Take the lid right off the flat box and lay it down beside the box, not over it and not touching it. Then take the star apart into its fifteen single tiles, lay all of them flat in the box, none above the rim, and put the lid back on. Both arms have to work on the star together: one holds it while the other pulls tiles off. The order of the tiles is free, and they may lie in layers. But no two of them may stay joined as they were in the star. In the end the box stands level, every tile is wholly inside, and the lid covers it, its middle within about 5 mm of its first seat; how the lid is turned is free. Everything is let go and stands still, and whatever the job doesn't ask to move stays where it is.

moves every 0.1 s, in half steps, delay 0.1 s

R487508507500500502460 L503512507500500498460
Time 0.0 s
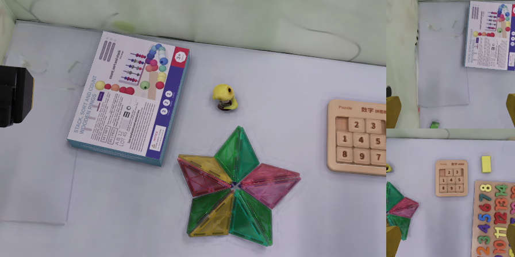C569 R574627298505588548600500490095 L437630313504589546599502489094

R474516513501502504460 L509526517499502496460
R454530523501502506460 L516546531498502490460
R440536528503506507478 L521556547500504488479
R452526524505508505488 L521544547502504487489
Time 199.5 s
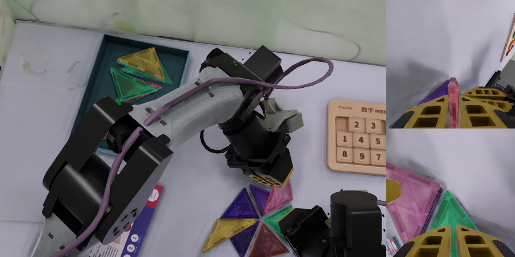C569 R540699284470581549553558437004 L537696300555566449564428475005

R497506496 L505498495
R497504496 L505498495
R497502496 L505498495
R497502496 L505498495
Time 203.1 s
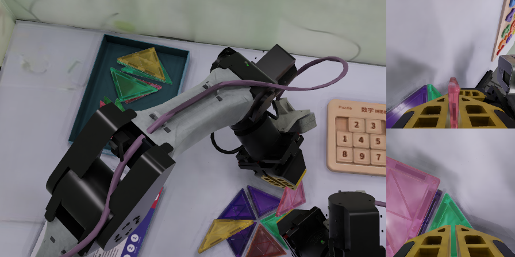C569 R540700284469581549553558438004 L541691298556565448563426476005

R504500501 L493508505
R504500501 L493508505
L494508503
L496508503
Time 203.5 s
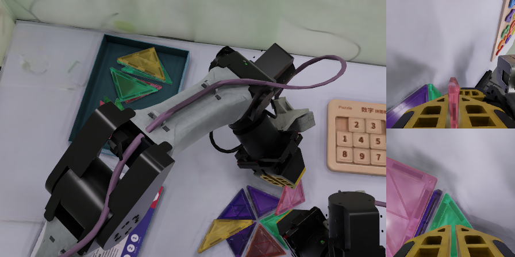C569 R540700284468581549553558438004 L541691298556564448563426476005

L496508501
L496508501
L496508501
L498506500
L498504498
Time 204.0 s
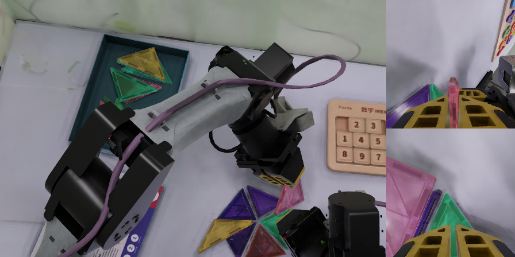C569 R540700284468581549553558438004 L540692299555565448564427476005

L498504498
hold
hold
hold
hold
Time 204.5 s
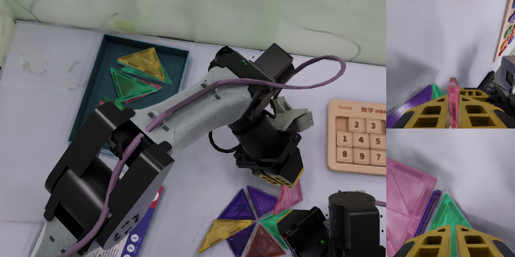C569 R540700284469582549553558438004 L540692298555566449564427475005

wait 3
L502494508
L501488516
L497474527
L493464538
L494480530
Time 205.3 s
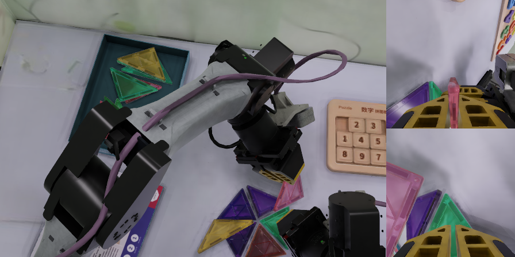C569 R540700284469582549553558438004 L540688301556566449563427474005

L492500514
L494516499495502507497
L497520494495502507497
L502518498
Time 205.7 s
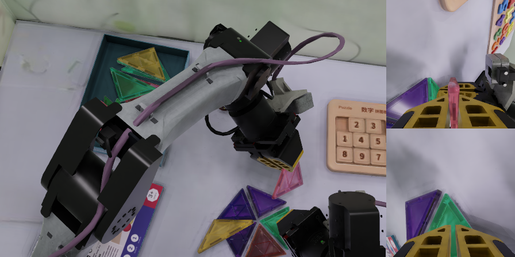C569 R540700284469582549553558438004 L539685303556566450563427474005

L504516499
L504512501
L502506502
hold
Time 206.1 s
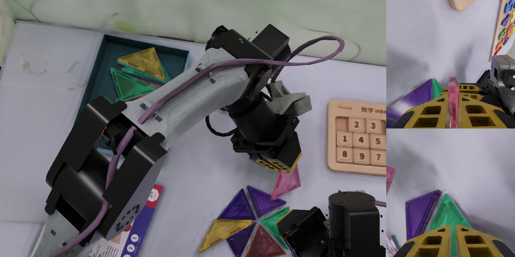C569 R540700283469582549553558438004 L539687304555566449564428475005

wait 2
L490494510500492500497
L478492521502486500497
L456486535504474501497
L437474553506462501497
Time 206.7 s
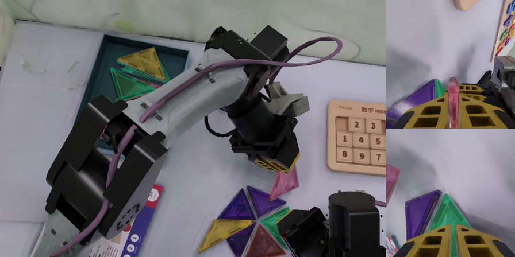C569 R540700283469582549553558438004 L536690304555567449567429479005

L451460552510466498497
L454452558513464495496
L454460558513462495496
L454472546510466498497
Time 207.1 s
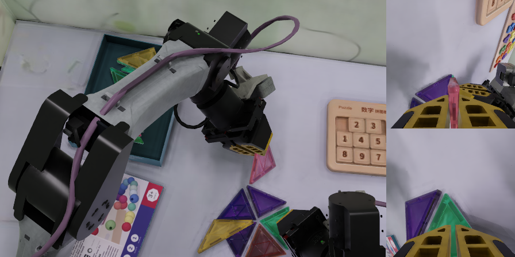C569 R540700283469582549553558438004 L528687311561568460570430488005

L448472555510462498496
L443470564512458498497
L449470553512462498497
L446468557514460499496
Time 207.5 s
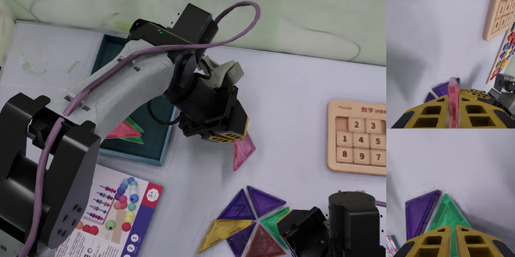C569 R540700283469582549553558438004 L518686318566570473573431499005

L445468562514458499497
L450472555512462500497
L442474560512460500496
L439476563514458499496
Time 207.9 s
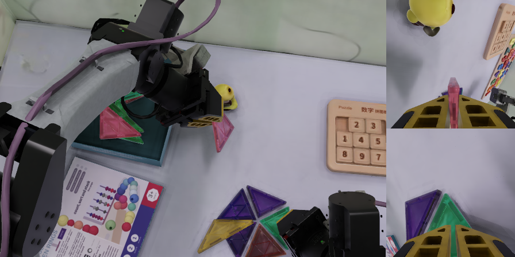C569 R540700283469582549553558438004 L509684326569572490573432512005

L447476553512462500496
L442476558514460499496
L439474563516458499496
L446476555514462499496
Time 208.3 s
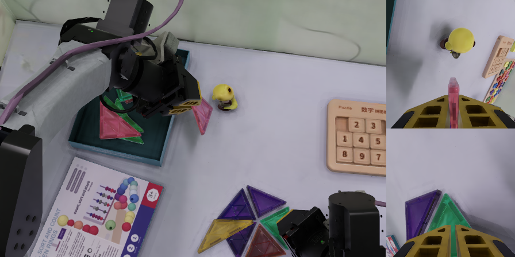C569 R540700283469582549553558438004 L499684333568573504571433524005

L440478561514460499497
L437478565516458499497
L444478556516462499497
L437480561516460499497
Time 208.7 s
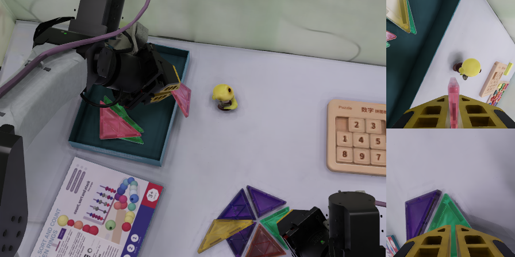C569 R540700283469582549553558438004 L490685341565574518566434535005

L435480566518458500496
L442480560516462499496
L442484558516460501497
L446486555516462501497
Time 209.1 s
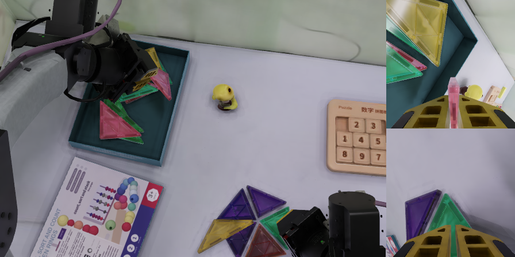C569 R540700283469582549553558438004 L482686347560575529561434543005

L452488548516466499497
L457492543516470499497
L465496539516472499497
L476496531514478499497
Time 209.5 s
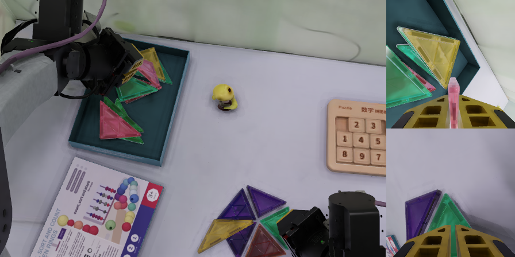C569 R540700283469582549553558438004 L475688353553574540555433550005

L485498525512484500497
L490500524512488498497
L494502520510492498497
L495506517508492498497
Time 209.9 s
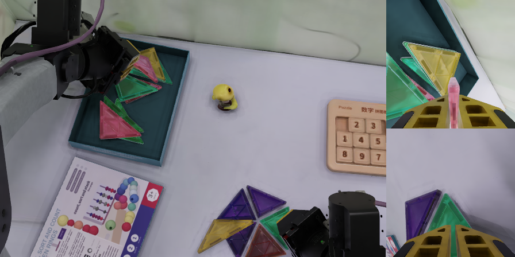C569 R540700283469582549553558438004 L474688354552573544553432551005

L497512517506494499497
L500514518506494499497
L501512516506494499497
L501508518506494499497
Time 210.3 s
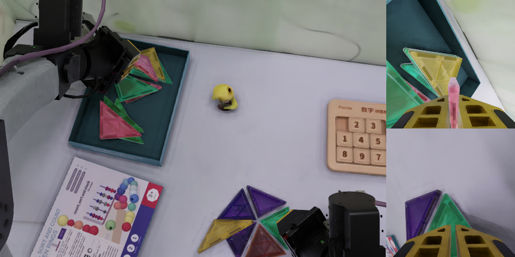C569 R540700283469582549553558438004 L474691356551573545553432551005

L502504520506494499497
L500500518506496499497
L500496518508496498497
L499496515506496499497
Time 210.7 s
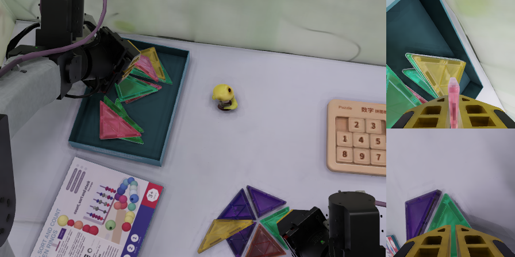C569 R540700283469582549553558438004 L474692356551573545552432551005

L501496514506496499496
L501496514506496499497
L501496514506496499497
L500496512506496499497
L500496508
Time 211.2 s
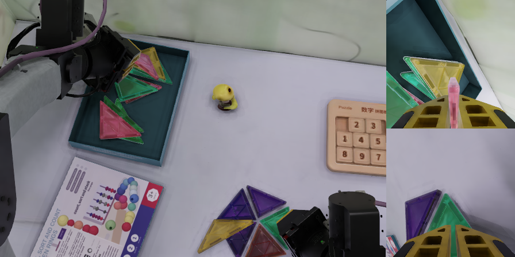C569 R540700283469582549553558438004 L474692358550573547552431551005

L501496504
hold
hold
L501502496
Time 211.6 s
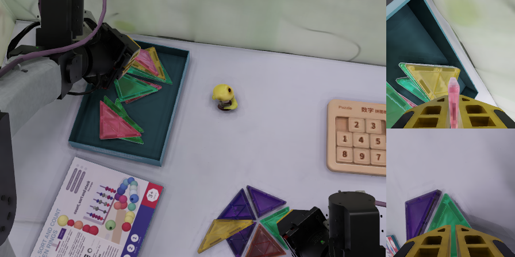C569 R540700283469582549553558438004 L474691359550572549551430551005

L501502494
L501502494
L501500496
hold
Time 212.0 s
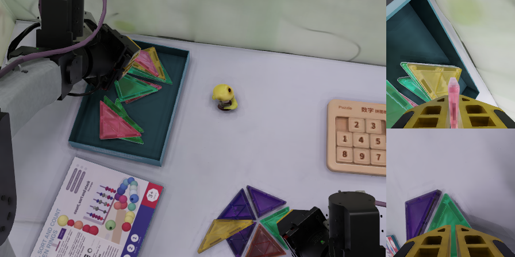C569 R540700283469582549553558438004 L474692358550572548551430551005

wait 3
L504494501
L511492504
L511492504
L505494505
L497494507
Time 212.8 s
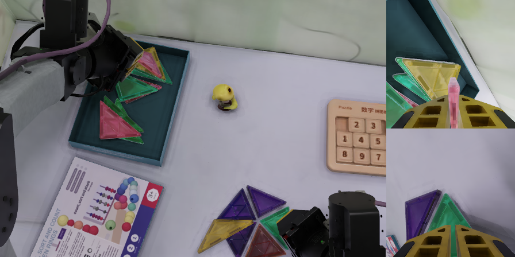C569 R540700283469582549553558438004 L476692358551572548551431550005

L495494507
L495494507
L495496507
L495494507
L495494507
L497494507
L499496504
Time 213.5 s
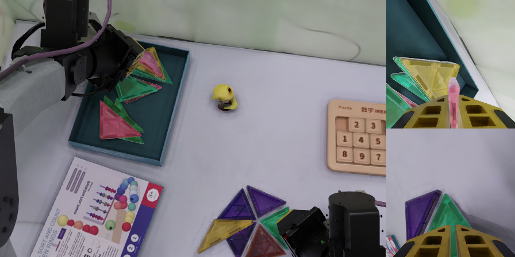C569 R540700283469582549553558438004 L476691358551572548551430550005

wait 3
L494504499
L489504498
L491504498500500500514
L491504498500500500512
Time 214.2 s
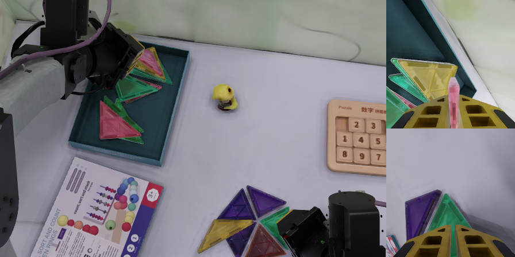C569 R540700283469582549553558438004 L476691359550572548551430550006

L493504497500500500509
L493504497
L493504497
L495504497
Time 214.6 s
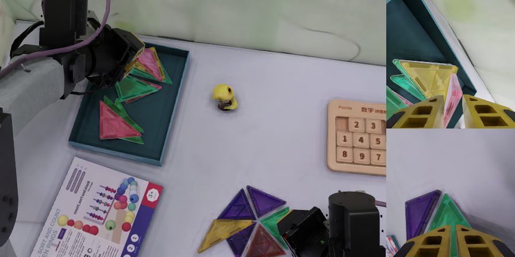C569 R540700283469582549553558438004 L475691359550572548551430551016

L492500491
L491496487
L486486482
L484474479
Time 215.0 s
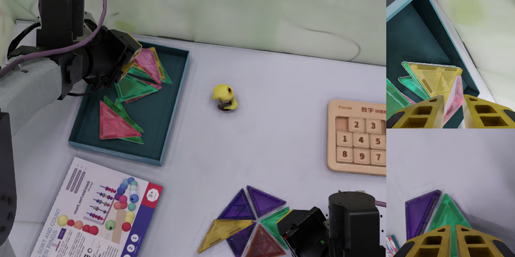C569 R540700283469582549553558438004 L473692358549572548551431552016

L483454475
L482438473504504499500
L495444462502514498534
L505458452498524498534
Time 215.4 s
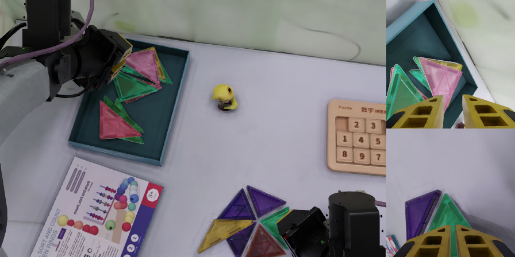C569 R540700283469582549553558438004 L470687356549572549551431551024

L523478430494538499518
L534486414492548500500
L544486404492556500500
L551484398491560498500
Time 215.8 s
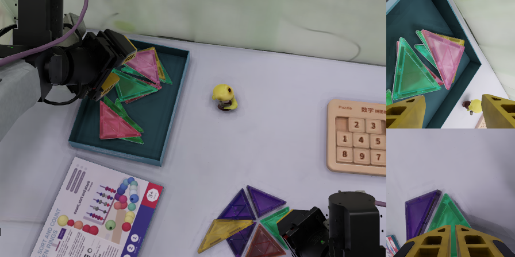C569 R540700283469582549553558438004 L471684346556574537560433544050

L553488394491562498500
L559488393491564498500
L559486393493564495500
L557482395493564495500
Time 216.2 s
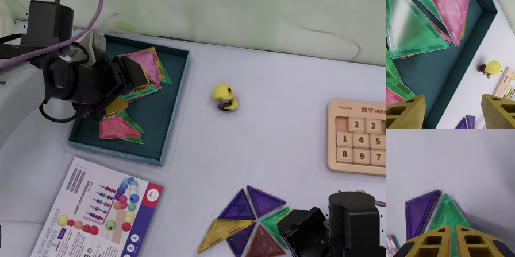C569 R540700283469582549553558438004 L477686334562576518570436532050

L555480397493562495500
L555480397493562495500
L553486396491562496500
L551490394489560496500
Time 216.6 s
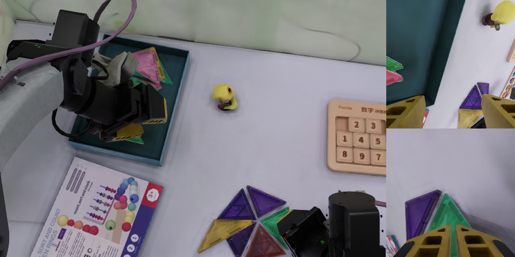C569 R540700283469582549553558438004 L486685319564577494577437509050

L549492395487560496500
L547496395485558495500
L545500395485558497500
L543502396483558497500
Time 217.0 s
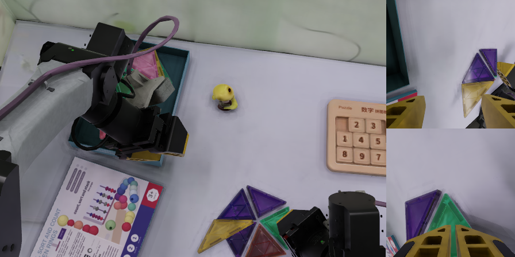C569 R540700283469582549553558438004 L492685308560577477577437490050

L541504396481556498500
L536504403482552500500
L526500424484540499500
L520500435486532501500
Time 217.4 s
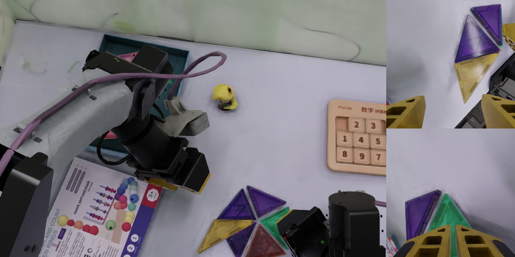C569 R540700283469582549553558438004 L499687295550575457571436472050

L516500444488528500500
L514502446486526501500
L513502451486524503500
L508500458486518503500
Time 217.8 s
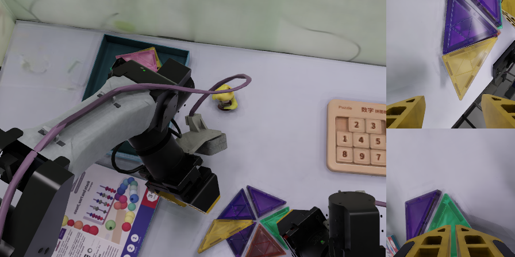C569 R540700283469582549553558438004 L503689288544574448566435463050

L507500464488516502500
L505500464489514504500
L506502466489514504500
L503504465489514504500
